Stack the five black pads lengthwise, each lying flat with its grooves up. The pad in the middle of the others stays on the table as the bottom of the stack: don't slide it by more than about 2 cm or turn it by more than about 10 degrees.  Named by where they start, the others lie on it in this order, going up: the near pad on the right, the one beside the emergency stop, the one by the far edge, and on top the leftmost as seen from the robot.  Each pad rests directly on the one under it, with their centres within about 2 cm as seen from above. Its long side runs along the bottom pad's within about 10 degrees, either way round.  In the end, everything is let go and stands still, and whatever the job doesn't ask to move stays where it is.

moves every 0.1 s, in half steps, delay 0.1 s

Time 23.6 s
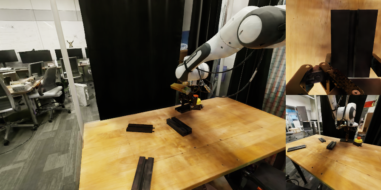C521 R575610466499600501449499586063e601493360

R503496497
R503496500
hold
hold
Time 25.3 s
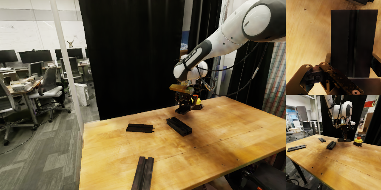C521 R570607457501600498426502568063e601489356

R478496452504446504490
R477498454504446504490
R480498454503448506490
R480498454503448506490
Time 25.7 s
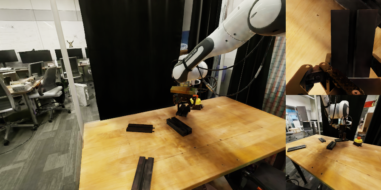C521 R566606451502600498411503545063e601485353

R478498455504446504490
R479498457504446504490
R478498455504446504490
R478498455505446506490
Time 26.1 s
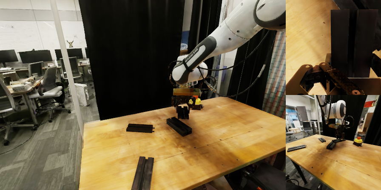C521 R563607444502600497402502520063e602482350

R478498455505446506490
R478498455505446506490
R478498455504446504490
R478496458504448504490
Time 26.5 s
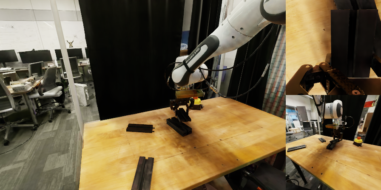C521 R558607437502600497401501489063e603480347

R478498458504448504490
R477498459505446506490
R479506462505458506490
R483510467505470506490
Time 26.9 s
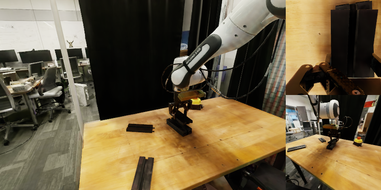C521 R555607431502600497406501466063e603478345

R487512474504478504490
R491510484504486504490
R495510494504492504490
R497512500505496506490
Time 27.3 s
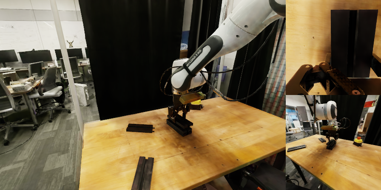C521 R553609426502600497410501456063e603478344

R497514503505498506490
R496516504505498506490
R496518504505498506490
R494520505504500504490
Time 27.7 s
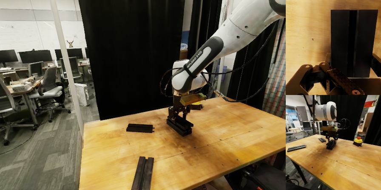C521 R554611426502600497411501455063e603478344

R494518508504500504490
R492514510504500504490
R491512511505500506490
R491510511505500506490
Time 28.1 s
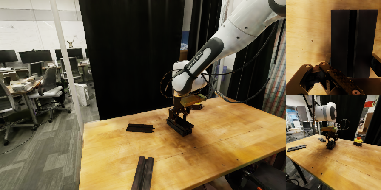C521 R554612425502600497411501455063e603478344

R491510511505500506490
R492510510504500504490
R495508507
R496506504
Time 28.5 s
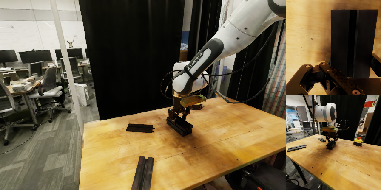C521 R553612426501600499411500455063e603478344

R497502503
hold
hold
hold
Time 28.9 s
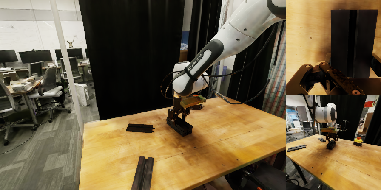C521 R553613427500600499411500455063e603478345

hold
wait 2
R500500500500502500522
R500500500500502500522
R500486500500502500522
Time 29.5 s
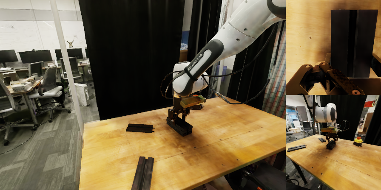C521 R553613426500600499411500455067e603478345

R500470500500502500514
R484454501500496500505
R472440499500490500500
R446448495497476500500
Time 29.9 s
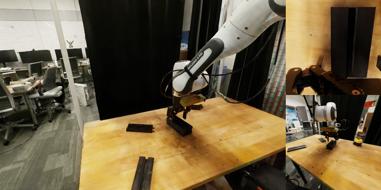C521 R552611427500600500411500454084e603478344

R428462492496464498500
R415482493496456498500
R410498496496452496500
R405512500496450496500
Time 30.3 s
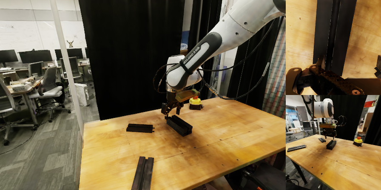C521 R541604427499600501420500440084e602478343

R404520504494448497500
R402522505494448497500
R402522508494448497500
R402520508496448496500
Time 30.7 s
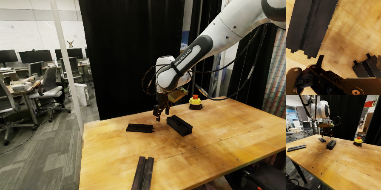C521 R528605426499600501437500422084e598482347

R400520509496448496500
R399520508496448496500
R405518508496450496500
R426516508494462497500
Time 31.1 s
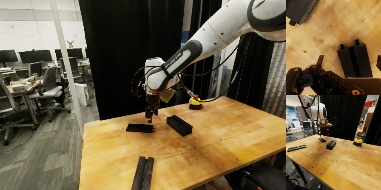C521 R514607426499600501458501409084e593487352

R437516508494468497500
R446514509497472497500
R450514507497474497500
R455512503497476497500
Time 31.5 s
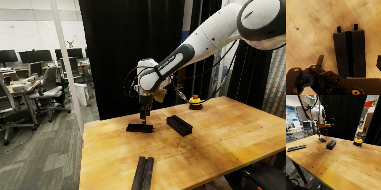C521 R505608427499600501473500404084e589493355

R460512501496482496500
R466510501496486496500
R470510500496488496500
R470510500497490497500
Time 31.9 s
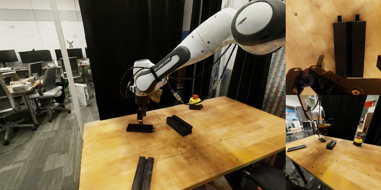C521 R500608427499600500480500402084e587496356

R472510499497492497500
R472510499499492496500
R479510498497492494500
R485508498497494494500
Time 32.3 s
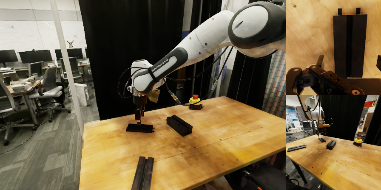C521 R497609427499600501482500402084e585498357

R489508497496494496500
R492508500497494497500
R493506498497494497500
R494506497497496497500
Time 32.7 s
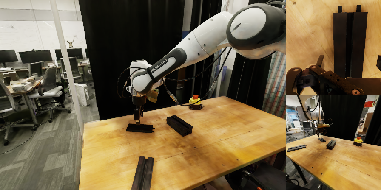C521 R496609427499600500483500402084e584499357

R494506497
R494504497
R497504500
hold
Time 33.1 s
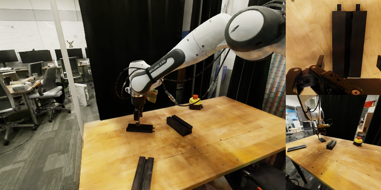C521 R495610427500600499484499401084e583500357

hold
hold
hold
hold
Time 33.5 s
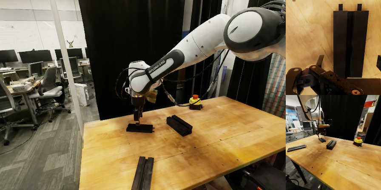C521 R495610427501600500484500401084e583500357

R499498496
R499498496
hold
hold
hold
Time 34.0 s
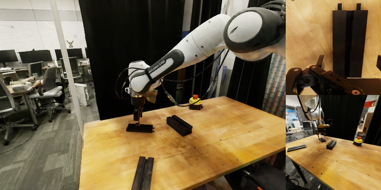C521 R495610427500600499484499401084e583500357

hold
R503516497
R503530494
R503536494
R500542494
R497540497501498501500
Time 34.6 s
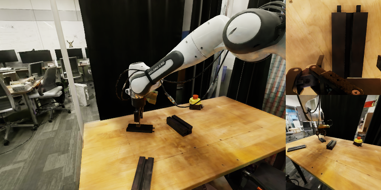C521 R496612426502600498484499401084e582501358

R496538501
R494534503
R494524505
R494524505
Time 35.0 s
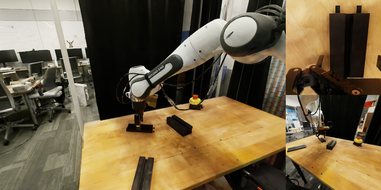C521 R496617425502600497484498401084e582503358

R494524505
R494526505
R494524505
R494520505
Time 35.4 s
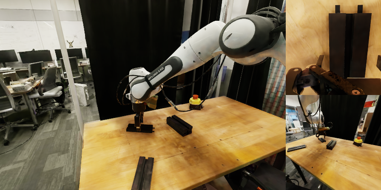C521 R496619425502600497484498401084e581504359

R495514507
R494510508
R494508508
R497508506
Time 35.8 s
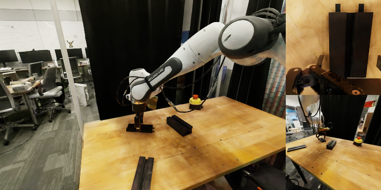C521 R496620426501600498485498401084e581504359

R498508504
R500504500
hold
hold
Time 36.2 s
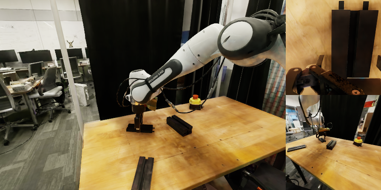C521 R496621426501600499486499401084e581505359

hold
hold
hold
hold
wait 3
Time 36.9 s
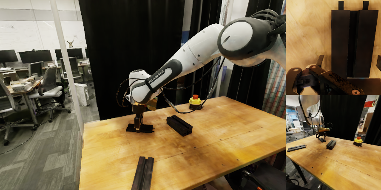C521 R496621426501600499485500401084e581505359

R501498499500500500460
R501496499500500500460
R501496499500500500460
R503496500500500500460
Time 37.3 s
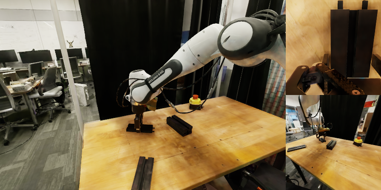C521 R495621426501600499485500401067e581505359

R503482500500500500460
R503468500500500500460
R503440500500500500460
R503418497
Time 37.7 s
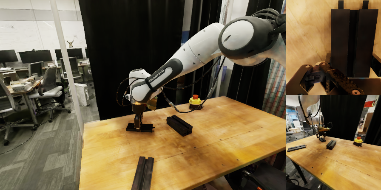C521 R495619427500600500485500401064e581504359

R506414495
R508420490
R508448488
R508474485493500498490
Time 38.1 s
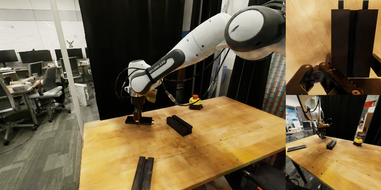C521 R495607428500600503485503401064e583499357

R508492485493500498490
R506500486493500498490
R505498487493500498490
R502496490493500498490
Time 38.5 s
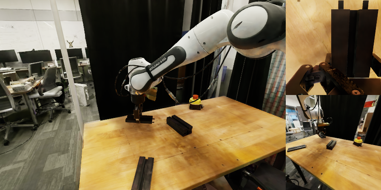C521 R495606427501600502485502401064e584498356

R502494493
R500494497
R499494501
R497496503
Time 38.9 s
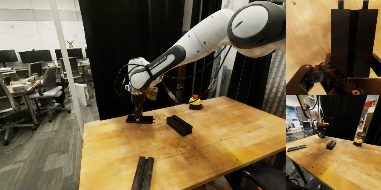C521 R496606426501600500484500401064e584497356

R496500504
R497502503
R497502503
R497504503
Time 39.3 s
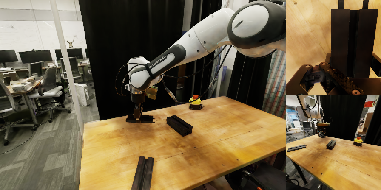C521 R496605426501600499485499401064e584497356

R497504503
R497504503
R497504503
R515498502500504500490
R534492502500510500490
R561488504500524500490
R585482501501536501490
R603480498503548500490
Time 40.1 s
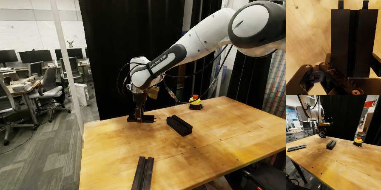C521 R499605427501600498480498402064e585496356

R611480494504552502490
R611484488506556500490
R611490486506556500490
R611494483504556499490
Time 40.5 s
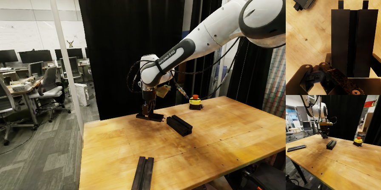C521 R512603429501600497458498409064e591490353

R611496483506556500490
R610496484506556500490
R610494484506556500490
R610494484506558500490
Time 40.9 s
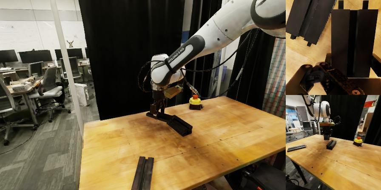C521 R527603430501600497436498423064e596484350

R608494483506558500490
R603496482504554502490
R592496482504548502490
R570498482506536500490
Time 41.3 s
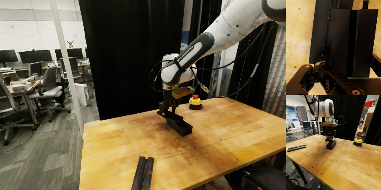C521 R541603430501600497419499441064e600480346

R557504483506526500490
R546510482506520500490
R539514484504516502490
R532510485504512502490
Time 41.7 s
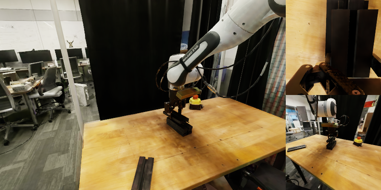C521 R548604430501600497413499451064e602478344

R525512486504510502490
R518512487504508502490
R515514487504508502490
R512516489504506502490
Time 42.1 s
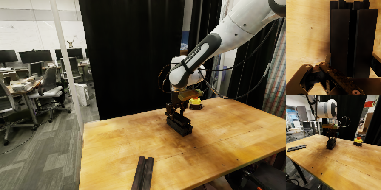C521 R550606429500600497412499452064e603478344

R512518489506506500490
R512520492506506500490
R510518493506506500490
R509514495504506502490
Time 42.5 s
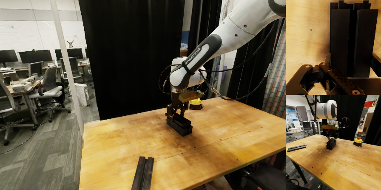C521 R551608429500600497412499453064e603478344

R509512495503506500490
R507510496503506500490
R507510496503506500490
R507510496503506500490
R507510496504504499490
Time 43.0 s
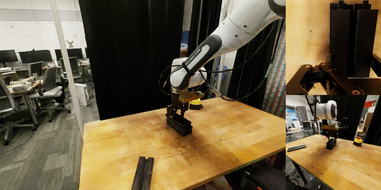C521 R551608428500600497412499453064e603478344

R507506499
R507502499
R503498500
R503496500
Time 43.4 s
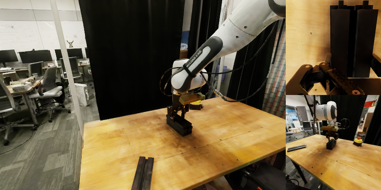C521 R552610428500600499411499455064e603478344

R500496500
R499496499
R499496499
R499496499
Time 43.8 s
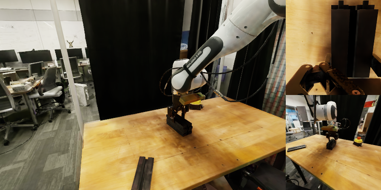C521 R552610428500600499411500455064e603478344

R499496499
R501496499
R501496499
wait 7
R500500500499500501521
